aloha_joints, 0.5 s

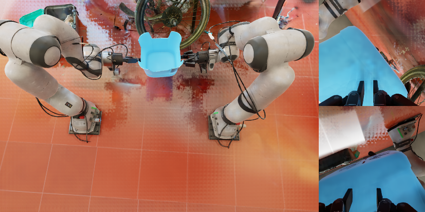R joints 32 10 -20 -153 95 95 39, 317 -142 203, -11 99 -11, -92 -6 38, 41. L joints -31 5 7 -160 -116 104 -69, 307 100 200, 8 -99 -13, 57 15 -80, 18. Camera -228 -28 1201, 23 0 -97, 4 -100 1
[-0.544, 0.084, 0.131, -2.792, -2.017, 1.814, -1.203, 0.20, 0.553, 0.177, -0.346, -2.675, 1.657, 1.651, 0.684, 0.46]

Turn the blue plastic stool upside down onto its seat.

[-0.659, 0.183, 0.038, -2.627, -2.089, 2.106, -1.285, 0.20, 0.481, 0.241, -0.274, -2.565, 1.470, 1.814, 0.759, 0.46]
